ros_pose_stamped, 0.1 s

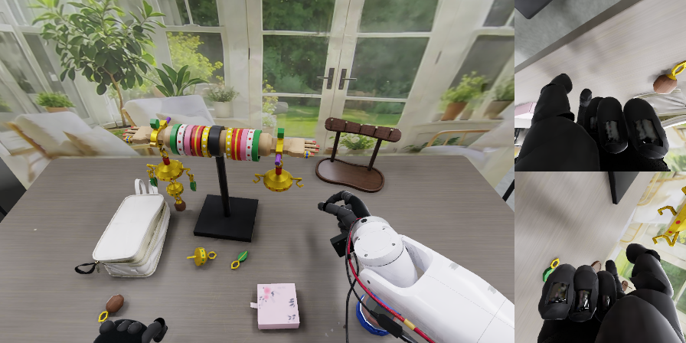R 546 -181 144, 59 77 -24, -63 62 47, 33, tips -21 -130 206, -9 -166 201, -10 -117 108, 4 -115 106, 15 -113 97. L 247 196 38, 3 -46 -89, 100 6 0, 25, tips -15 141 197, -4 161 185, -8 129 111, 4 125 96, 20 119 86. Camera 87 -21 690, 73 2 -68, 2 -100 -1
right_pose: {position: {x: 0.5460, y: -0.1814, z: 0.1437}, orientation: {x: -0.162, y: 0.771, z: 0.404, w: 0.465}}
right_gripper: {position: 0.0330}
right_thumb: {thumb_x: -0.0208, thumb_y: -0.1302, thumb_z: 0.2064}
right_index: {index_x: -0.0091, index_y: -0.1656, index_z: 0.2009}
right_middle: {middle_x: -0.0096, middle_y: -0.1174, middle_z: 0.1081}
right_ring: {ring_x: 0.0043, ring_y: -0.1154, ring_z: 0.1065}
right_little: {little_x: 0.0152, little_y: -0.1127, little_z: 0.0965}
left_pose: {position: {x: 0.2472, y: 0.1960, z: 0.0377}, orientation: {x: 0.667, y: 0.707, z: -0.161, w: 0.171}}
left_gripper: {position: 0.0253}
left_thumb: {thumb_x: -0.0148, thumb_y: 0.1407, thumb_z: 0.1972}
left_index: {index_x: -0.0037, index_y: 0.1609, index_z: 0.1851}
left_middle: {middle_x: -0.0082, middle_y: 0.1287, middle_z: 0.1109}
left_ring: {ring_x: 0.0043, ring_y: 0.1252, ring_z: 0.0964}
left_little: {little_x: 0.0203, little_y: 0.1186, little_z: 0.0863}

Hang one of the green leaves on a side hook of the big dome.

right_pose: {position: {x: 0.5525, y: -0.2003, z: 0.1364}, orientation: {x: -0.232, y: 0.789, z: 0.370, w: 0.432}}
right_gripper: {position: 0.0317}
right_middle: {middle_x: -0.0097, middle_y: -0.1175, middle_z: 0.1080}
right_little: {little_x: 0.0151, little_y: -0.1128, little_z: 0.0964}
left_pose: {position: {x: 0.2473, y: 0.1959, z: 0.0375}, orientation: {x: 0.666, y: 0.708, z: -0.161, w: 0.171}}
left_gripper: {position: 0.0242}
left_thumb: {thumb_x: -0.0149, thumb_y: 0.1400, thumb_z: 0.1974}
left_index: {index_x: -0.0040, index_y: 0.1614, index_z: 0.1854}
left_middle: {middle_x: -0.0081, middle_y: 0.1287, middle_z: 0.1110}
left_ring: {ring_x: 0.0043, ring_y: 0.1251, ring_z: 0.0965}
left_little: {little_x: 0.0202, little_y: 0.1187, little_z: 0.0862}
